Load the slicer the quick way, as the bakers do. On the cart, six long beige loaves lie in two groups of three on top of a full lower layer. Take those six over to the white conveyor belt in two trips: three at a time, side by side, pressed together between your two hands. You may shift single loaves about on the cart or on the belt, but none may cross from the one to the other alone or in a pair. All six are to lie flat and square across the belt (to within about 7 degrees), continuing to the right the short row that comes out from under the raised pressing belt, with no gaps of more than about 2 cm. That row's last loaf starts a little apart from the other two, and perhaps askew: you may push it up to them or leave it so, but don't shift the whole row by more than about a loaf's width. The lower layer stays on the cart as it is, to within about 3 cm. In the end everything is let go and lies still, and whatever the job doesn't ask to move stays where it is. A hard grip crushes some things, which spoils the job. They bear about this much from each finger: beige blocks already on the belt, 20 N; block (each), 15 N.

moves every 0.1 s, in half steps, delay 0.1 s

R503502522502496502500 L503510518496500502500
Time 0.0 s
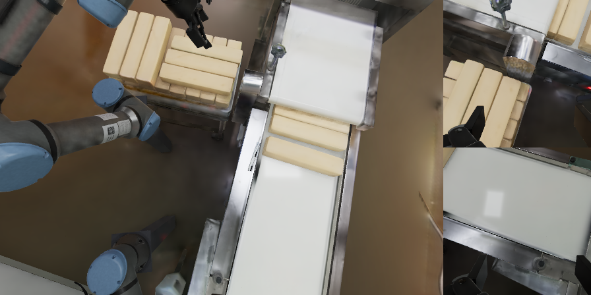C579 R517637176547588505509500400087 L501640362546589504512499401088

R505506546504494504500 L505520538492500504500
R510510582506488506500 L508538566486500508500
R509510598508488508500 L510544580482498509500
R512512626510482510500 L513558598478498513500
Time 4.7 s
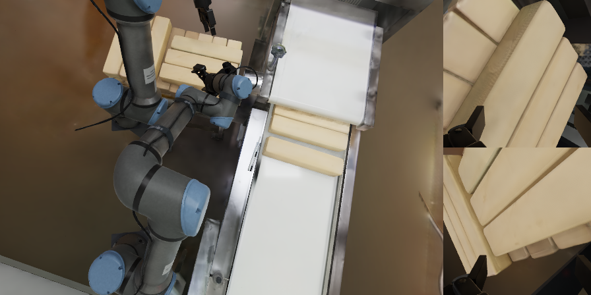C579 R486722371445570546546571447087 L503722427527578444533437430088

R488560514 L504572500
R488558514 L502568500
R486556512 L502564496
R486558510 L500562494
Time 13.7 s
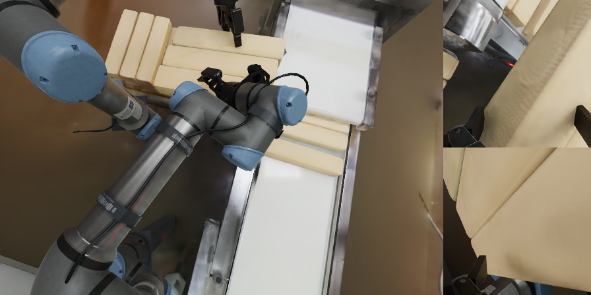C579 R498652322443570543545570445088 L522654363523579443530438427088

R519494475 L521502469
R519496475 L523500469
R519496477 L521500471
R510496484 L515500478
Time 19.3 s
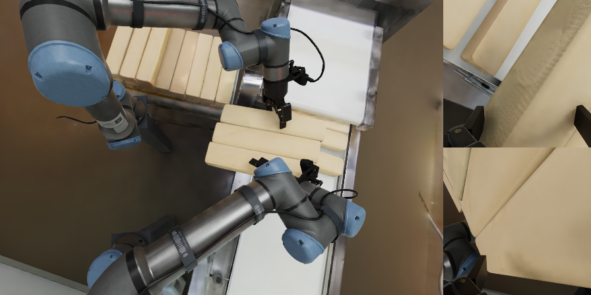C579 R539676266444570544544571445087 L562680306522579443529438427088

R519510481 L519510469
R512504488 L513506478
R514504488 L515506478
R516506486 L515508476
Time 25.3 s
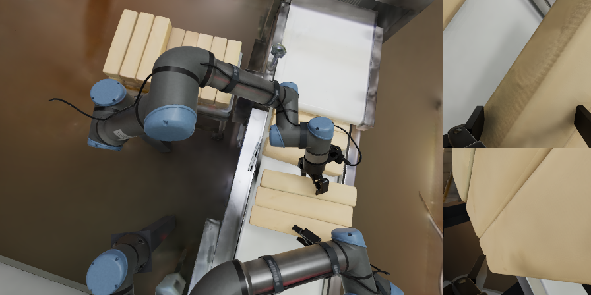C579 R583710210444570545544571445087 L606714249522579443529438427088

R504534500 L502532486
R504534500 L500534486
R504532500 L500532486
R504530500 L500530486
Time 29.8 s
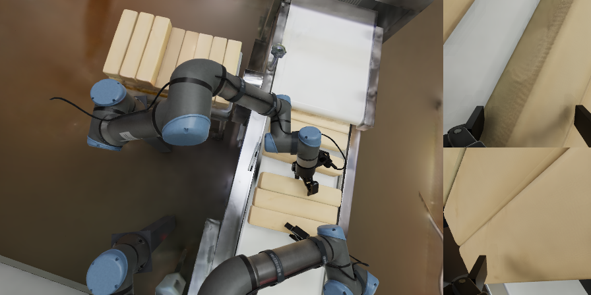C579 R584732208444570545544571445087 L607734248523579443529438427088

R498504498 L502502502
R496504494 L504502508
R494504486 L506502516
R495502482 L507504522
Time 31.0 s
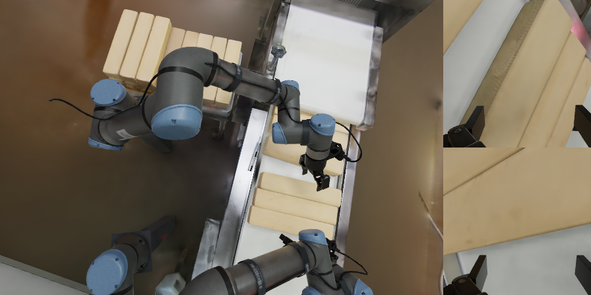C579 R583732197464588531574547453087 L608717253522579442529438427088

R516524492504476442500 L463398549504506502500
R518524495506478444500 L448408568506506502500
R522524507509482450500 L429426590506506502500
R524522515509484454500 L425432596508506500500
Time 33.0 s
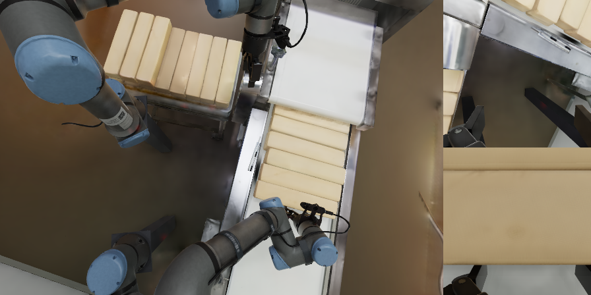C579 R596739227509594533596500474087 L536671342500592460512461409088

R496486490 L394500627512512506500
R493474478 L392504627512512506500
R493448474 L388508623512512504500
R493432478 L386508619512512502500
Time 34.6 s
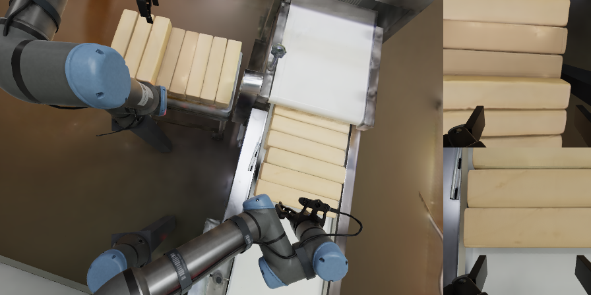C579 R578699233509594533596500474087 L444682416503599487484488402088

L363534546505506480500
L365538544505506480500
L369546540505506482500
L373550540502504484500
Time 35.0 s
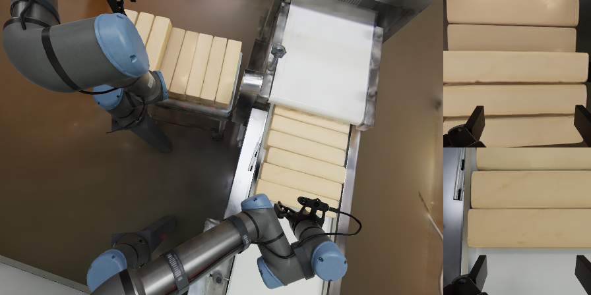C579 R577699234509594533596500474087 L419688424515598490479493402088

L381556536502504484500
L385560535502504484500
L395564531502504486500
L401570529502502488500
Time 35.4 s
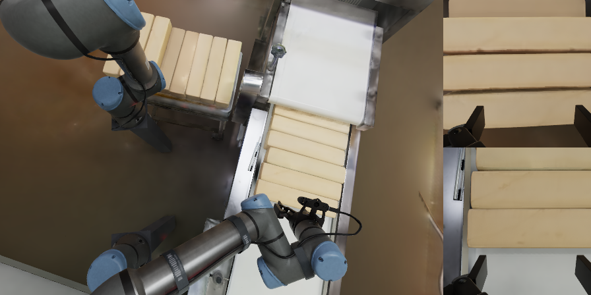C579 R577699234509594533596500474087 L398698430524597491476497403088

L415572525502502490500
L423576520502502490500
L440576514500502492500
L448578510
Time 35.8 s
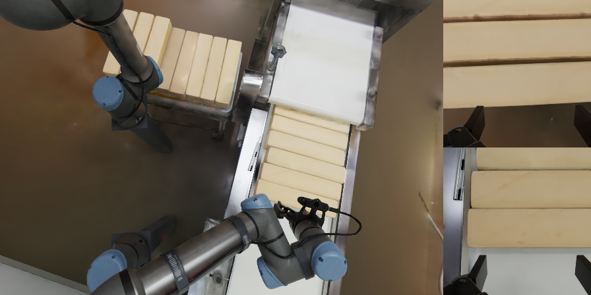C579 R577699234509594533596500474087 L383711434530595492475499403088

L464574507
L470572503500500498500
L480560499
L484552500
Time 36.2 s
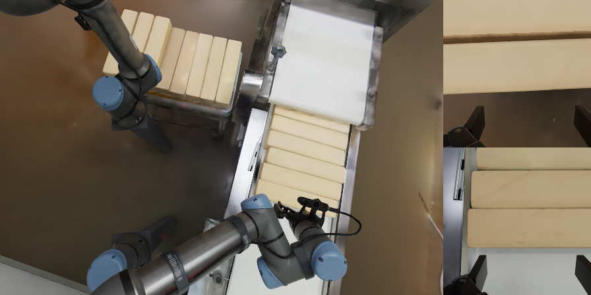C579 R577699234509594533596500474087 L377723435532594491475500403088

L494530500
L496516500
hold
hold
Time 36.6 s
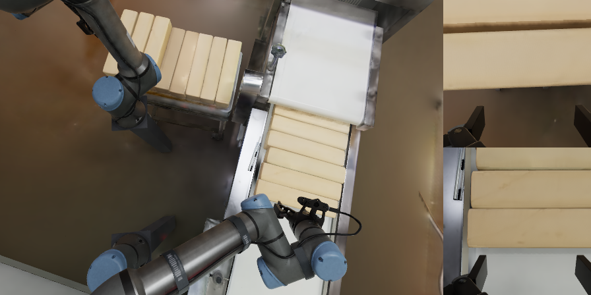C579 R577699234509594533596500474087 L375729435532594491475500403088

hold
L500522500
L502542498
L504560498
L504562498
R488488516 L504562498
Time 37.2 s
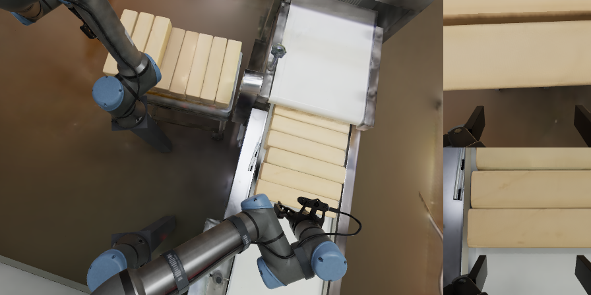C579 R577699234509594533596500474087 L375737435532594491475500403088

R477478531 L506562498
R460462559498494498500 L514552496
R456456573496490498500 L520544497
R451448597494480494500 L530522493
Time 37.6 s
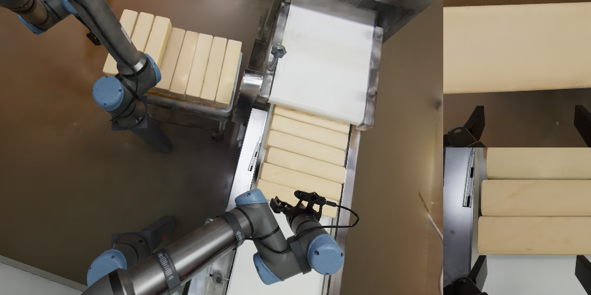C579 R573695240509594533597499475087 L377747435532594491475500403088

R453448609492474492500 L536510491
R456448621490464488500 L548500487
R460452621490460486500 L552500488
R466456623490456484500 L564500486
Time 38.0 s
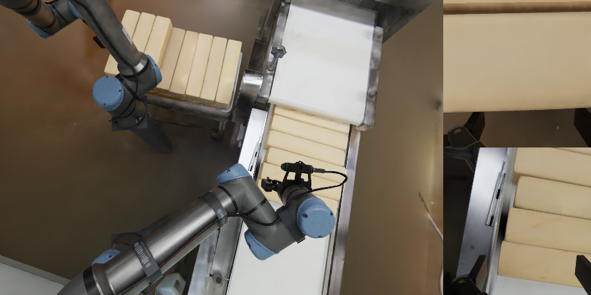C579 R564686259509595529599493493087 L383749433532594491475500403088

R468460623491454482500 L571500484
R472466627493450480500 L579498480
R472472627493446478500 L581498480
R472474627495444476500 L583500478
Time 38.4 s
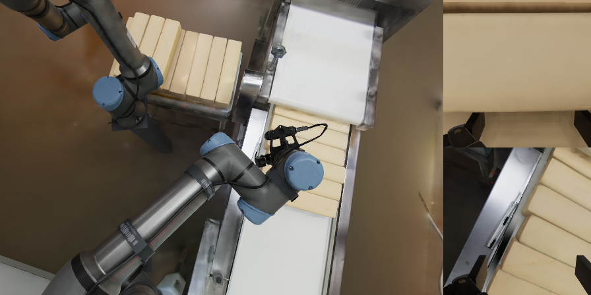C579 R559679281512595527596482523087 L396749429532594491475500403088

R472474625497442474500 L585500481
R470478627501440474500 L587500479
R470480627503440476500 L587498479
R466484627505440476500 L587500477
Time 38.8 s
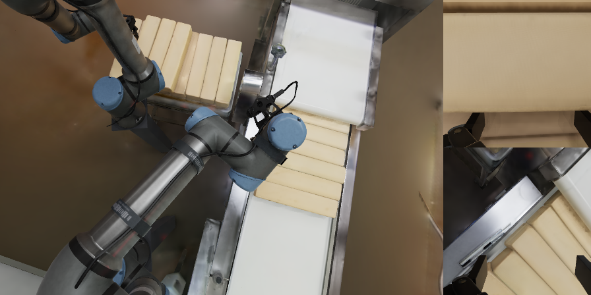C579 R554675304516594531577468555087 L411749426532594491475500403088

R464488625507442478500 L587500479
R458494625509444480500 L587500479
R458496627511446482500 L585500479
R454500625510448484500 L581500478
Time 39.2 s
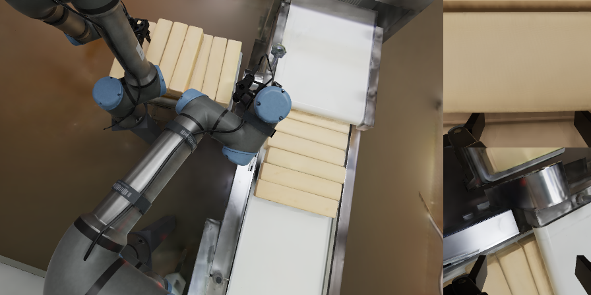C579 R547673326515590541548457576087 L426749422532594491475500403088

R454504621512448484500 L579500480
R452510619512452488500 L577498480
R453516617512454490500 L573498482
R451520615510460494500 L565500484
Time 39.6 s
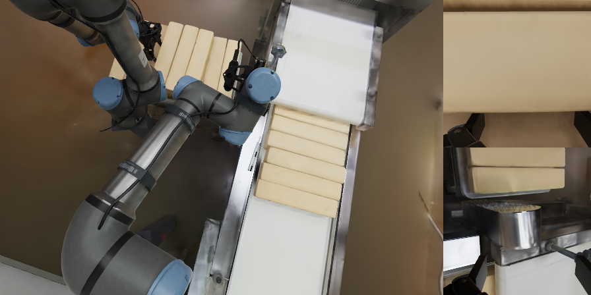C579 R539674347508585552519448583087 L439750418532594491475500403088

R451526613508462494500 L560500486
R453530609508466496500 L552500486
R453534607506468498500 L544500487
R453538601506472500500 L526500493
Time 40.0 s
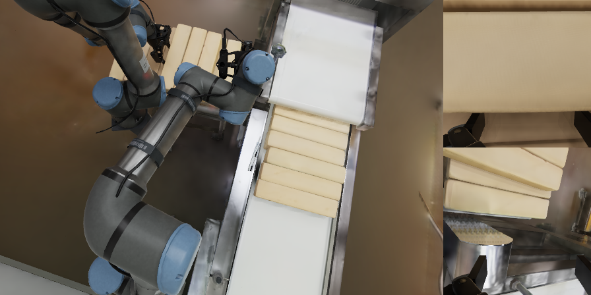C579 R530678367498582557498443582087 L449749416532594492475500403088

R455542599504476500500 L512500496
R457548593504478500500 L490488504
R459550591504480500500 L476474507
R462558583504480500500 L476446505498496502500
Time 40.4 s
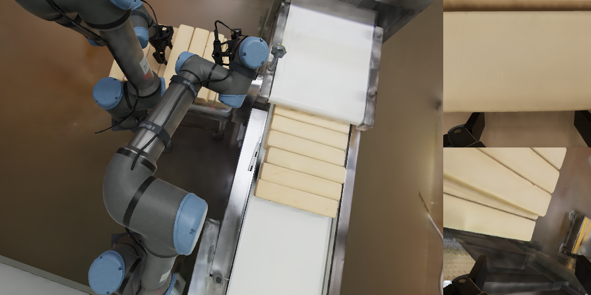C579 R523685384489580559485440579087 L451749415532594491475500403088

R466560579502482500500 L484428502496492504500
R470566571502484500500 L500420488486472510500
R472568565502486502500 L509426478476456513500
R476570553502488502500 L517438472466444515500
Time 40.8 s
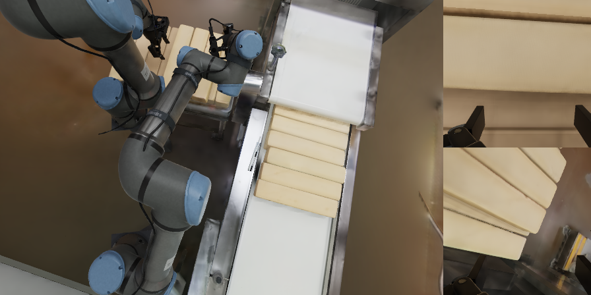C579 R517694396484579559478439576087 L448738415531595490480496402088

R481570549502490502500 L519442475462444513500
R485570538500492500500 L521450477460442509500
R489570532500494500500 L521450479460440505500
R491568524 L520454485462440499500
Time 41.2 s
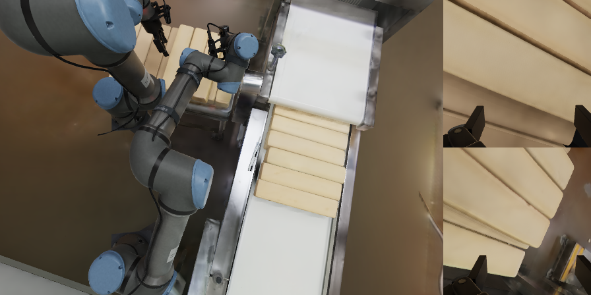C579 R514707405479579558474438574087 L451728410528593478516473405088

R493566522502496500500 L520454489462438495500
R496558514 L518460493466444491500
R498552510 L516464494468450491500
R498530506 L510474496478464491500
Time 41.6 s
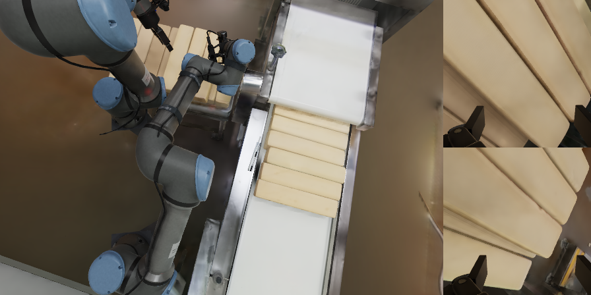C579 R513718408478578558471438573087 L455720407540586469548451427088

R498516504 L508480498484472492500
L504490500492484496500
L502494500496494498500
hold
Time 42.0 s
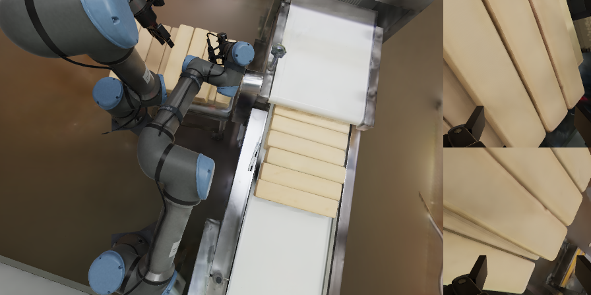C579 R513722409478578558471438573087 L456716407550580468558441443088

hold
hold
hold
R494518500498496500500 L498518500
R488538502498492500500 L496538500
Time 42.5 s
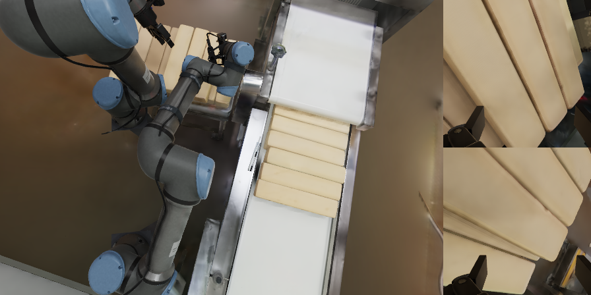C579 R513722409477578558471438573087 L456716407550580468558441443088

R484554504498490500500 L496558498
R486558504498490500500 L496562498500498500500
R488558504500492498500 L496566498
R490558502500494498500 L496566498
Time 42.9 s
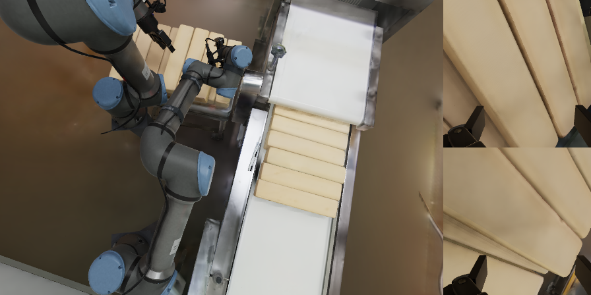C579 R511730410475579556468439572087 L456724406550580468558441443088

R492556502 L496564498
R494556500 L498560498
R490546502 L500556500
R484538504 L504554498
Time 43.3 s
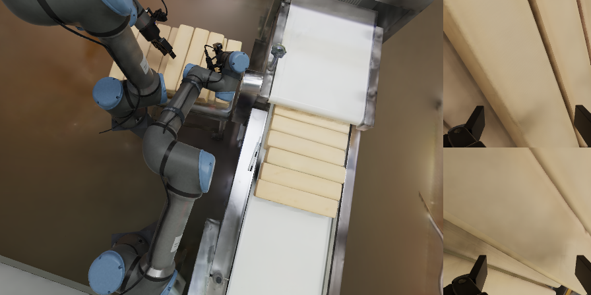C579 R509741410474579555466439571087 L455737406551580469558441444088

R488522502 L510542496
R494512500 L516534494
R496502498 L516516496
R494500500 L512508496
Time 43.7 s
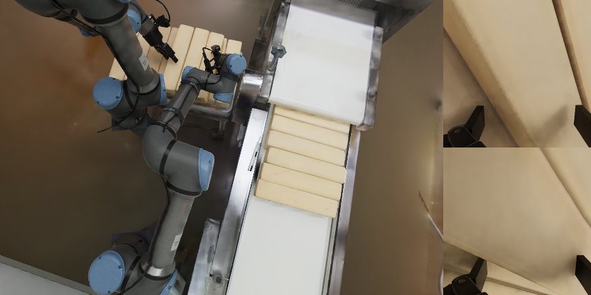C579 R507744411474579555465439571087 L457744406550580469558441444088

R492500502 L508500496
R490500502 L506500496
R492500502 L506500498
R492500502
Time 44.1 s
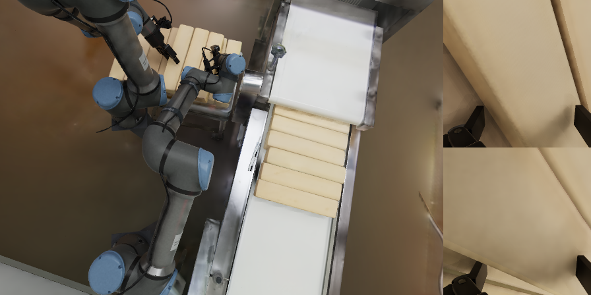C579 R507745411474579555466439571087 L458745405550580468558441444088

R494500500
R494500500
R496500500
R496500500
R496498500
R496498500
R496500500
R496500500
R496498500502498502500 L504500498498500498500
R496496500506498504500 L508500498
R496496500506498504500 L508500498
L506498498
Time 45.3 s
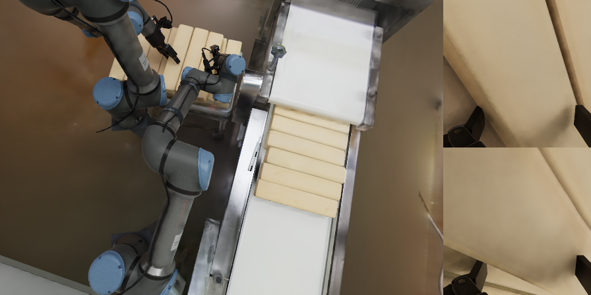C579 R506744411473578557466437570087 L459745405551580468558441444088

R494500500 L502498498
R494500500 L502500498
R494500500
R494500500
R494500500
R494500500
R494500500
R494500500
R492498502 L502498498
R490496502 L504498496
R490492502 L504496496
R490488504 L502492498
R490478504 L502484498
R490470504 L502478498
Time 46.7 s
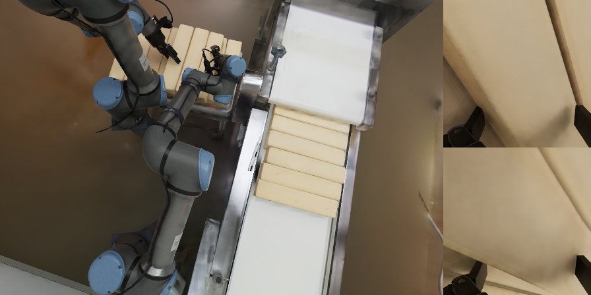C579 R506744411473578557466437570087 L459744405551580468558441444088

R492458506 L504470498
R490454504 L504466498
R490456504 L504466498
R490454504 L502468498
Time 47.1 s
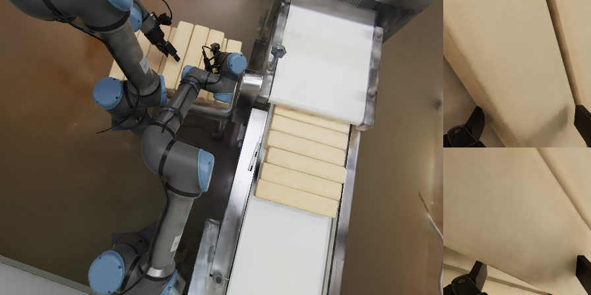C579 R506740410473578557466437570087 L459739405551580468558441444088

R492464506 L502476498
R490470506 L502480498
R490478506 L502490498
R490482504 L502494498
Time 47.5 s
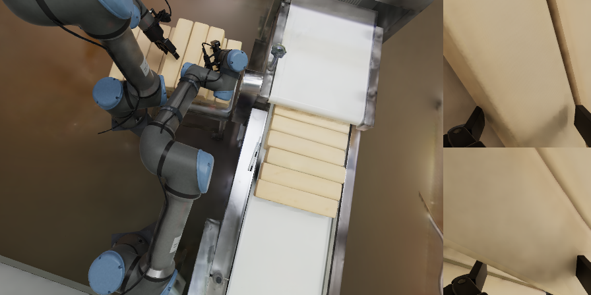C579 R506735411473578557466437570087 L459735405551580468558441444088

R490486504
R490488504
R490488504
R490488504
R490488504
R490488506
R496476500502502500500 L508488498500502498500
R502464496502506500500 L512476498500506498500
R508448488502510500500 L520458499500510498500
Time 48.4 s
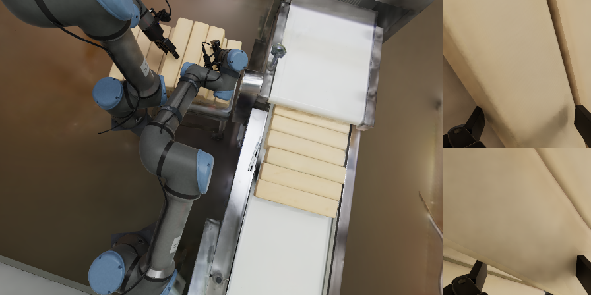C579 R507734410474578557467437570087 L460734405551580468557441444088

R512440484502510502500 L524450497498512498500
R515428478502512502500 L526440495498514498500
R517422474502514502500 L526434493498516498500
R517412468502518500500 L528424489500518498500
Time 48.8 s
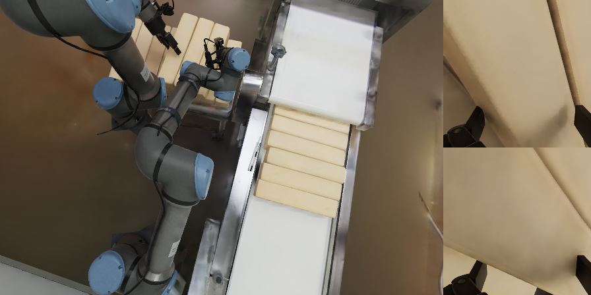C579 R510725407478578559473437573087 L463725405549579464553440440088

R519406465502518500500 L530418487500520500500
R517402458502518500500 L529414483500520500500
R513402458502518500500 L529414483498520500500
R509402454502518500500 L525416479498520498500
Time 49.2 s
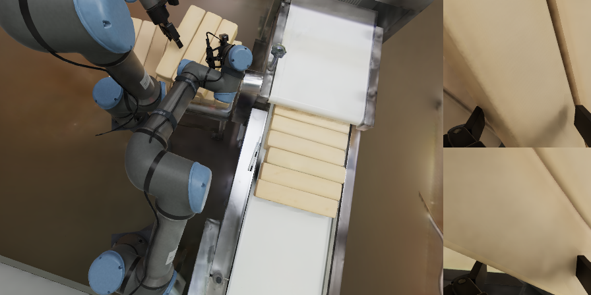C579 R515711399485578561481437576087 L468711403544580458545440434088

R509402454502518500500 L525416477500520498500
R507404452502516500500 L521416471500518500500
R505406450502516500500 L521416469500516500500
R504408448502514502500 L519418465498516500500
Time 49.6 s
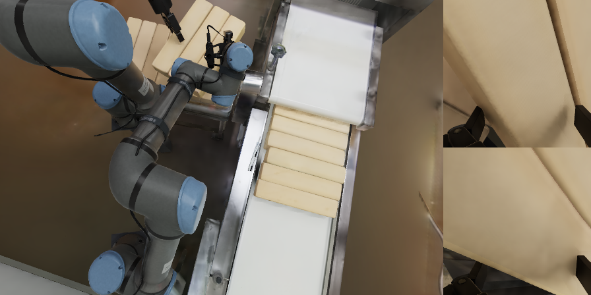C579 R518698392492578562489438577088 L471698400540580454538440429088

R504408446504514502500 L519420463498516498500
R502410444504512500500 L517420458498514500500
R500410442502512500500 L517420456500514500500
R502412442502510500500 L517422452500512500500
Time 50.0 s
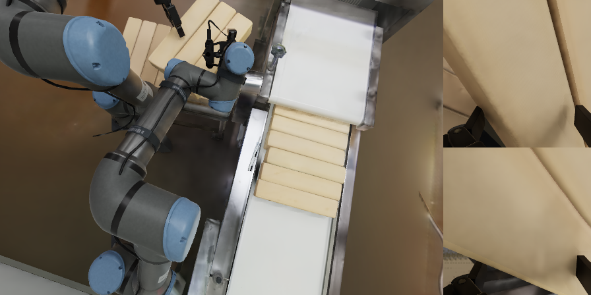C579 R520681380498578563497437578088 L474682394534579450531440426088

R502414440502510502500 L518424448500512498500
R504416438502508500500 L518426445498508498500
R504416436502506500500 L518426443498508498500
R506422434502504500500 L520428437498506500500
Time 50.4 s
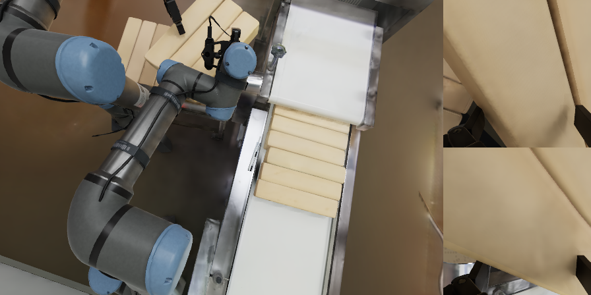C579 R522667369503578563503437578088 L477668385531579448526440424088

R506424430502504500500 L522430435500508500500
R508428426502506500500 L524436431500506500500
R510432424 L526440429500506498500
R510452442502504502500 L520458441
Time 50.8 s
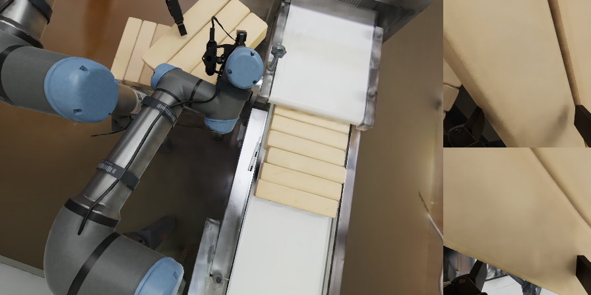C579 R525655356505578563505437578088 L480657374528580447523440423088

R505466460 L515472456498504498500
R501480474 L513484470
R501480472502502500500 L515484470
R501478472 L515484470500502500500
